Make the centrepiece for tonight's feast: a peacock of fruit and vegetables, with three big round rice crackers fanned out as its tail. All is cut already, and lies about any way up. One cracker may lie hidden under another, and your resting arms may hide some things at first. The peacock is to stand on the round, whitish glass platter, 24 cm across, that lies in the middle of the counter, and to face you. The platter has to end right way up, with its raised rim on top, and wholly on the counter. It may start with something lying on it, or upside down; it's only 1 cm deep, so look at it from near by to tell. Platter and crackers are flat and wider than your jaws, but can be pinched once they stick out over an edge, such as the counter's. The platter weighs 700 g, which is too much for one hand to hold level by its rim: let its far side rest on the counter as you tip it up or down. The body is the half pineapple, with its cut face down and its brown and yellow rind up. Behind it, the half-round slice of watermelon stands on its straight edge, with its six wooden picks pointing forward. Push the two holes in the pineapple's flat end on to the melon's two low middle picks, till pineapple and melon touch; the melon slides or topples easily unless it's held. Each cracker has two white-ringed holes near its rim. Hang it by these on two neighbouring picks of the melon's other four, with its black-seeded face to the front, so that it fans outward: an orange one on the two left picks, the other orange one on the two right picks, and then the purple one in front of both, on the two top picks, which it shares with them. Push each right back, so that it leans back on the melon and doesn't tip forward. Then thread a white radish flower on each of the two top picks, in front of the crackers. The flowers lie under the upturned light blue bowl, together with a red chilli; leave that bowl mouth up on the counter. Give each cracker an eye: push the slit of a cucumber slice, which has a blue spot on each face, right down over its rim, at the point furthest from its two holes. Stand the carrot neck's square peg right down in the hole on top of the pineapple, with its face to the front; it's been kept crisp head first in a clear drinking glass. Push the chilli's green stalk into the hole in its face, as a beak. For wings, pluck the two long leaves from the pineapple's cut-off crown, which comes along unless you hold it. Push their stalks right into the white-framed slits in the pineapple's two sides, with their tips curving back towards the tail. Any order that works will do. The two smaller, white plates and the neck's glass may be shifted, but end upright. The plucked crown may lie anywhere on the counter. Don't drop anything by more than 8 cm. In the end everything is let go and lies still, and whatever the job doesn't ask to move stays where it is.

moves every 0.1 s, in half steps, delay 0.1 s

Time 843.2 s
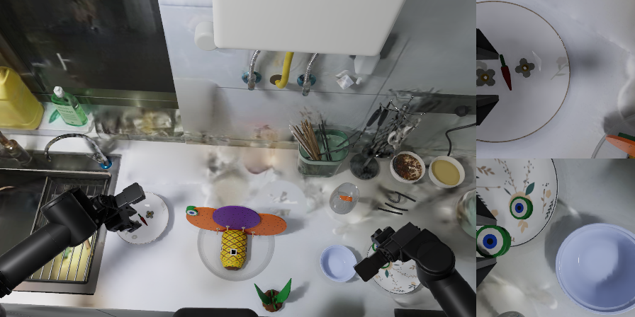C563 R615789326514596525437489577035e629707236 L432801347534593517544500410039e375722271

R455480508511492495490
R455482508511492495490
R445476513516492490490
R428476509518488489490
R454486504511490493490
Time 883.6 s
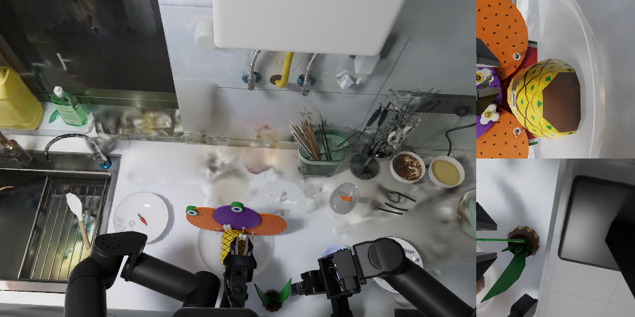C563 R550785292458590493411457485024e628713248 L515794330509550586401500510023e429748300

L500506506
L499502504
hold
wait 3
L501504504499500502490
L500506508
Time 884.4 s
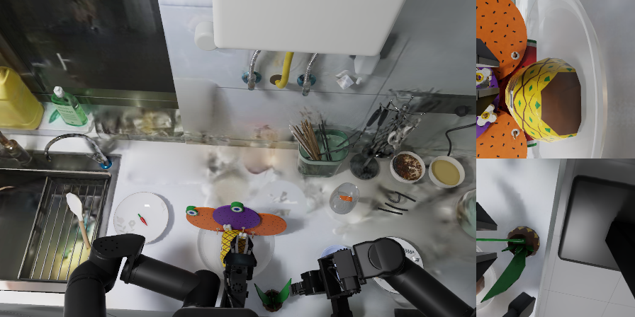C563 R550785292458590493411457485024e628713248 L515795331508551586400500510023e428749299

L502500508
L502498508
L503500510
L502500508e496510493
L502500508e495510491
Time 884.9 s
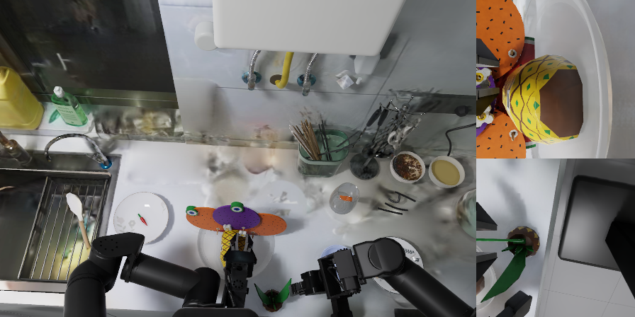C563 R550785292458590493411457485024e628713248 L515796333508551585400499510023e428749299

L501502510
L502500508
hold
hold
hold
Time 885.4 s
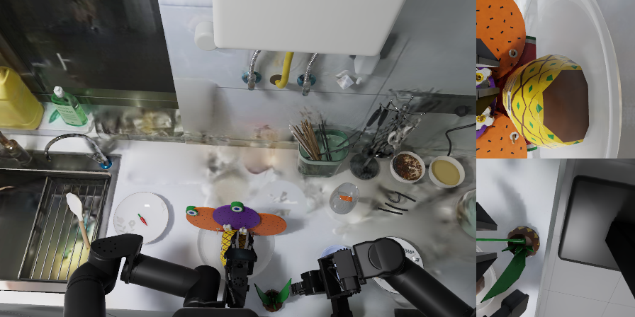C563 R550785292458590493411457485024e628713248 L515796335508551585400499510023e428750298

hold
L501500504
L501500510
L501502512
L501500512
L502500506
hold
L500500500498500501514
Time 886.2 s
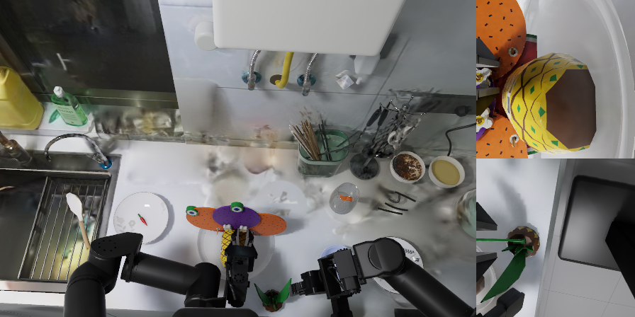C563 R550785292458590493411457485024e628713248 L515796337508551585400499510023e428750299

L500500500498500501513
L500498500500500500511
hold
hold
hold
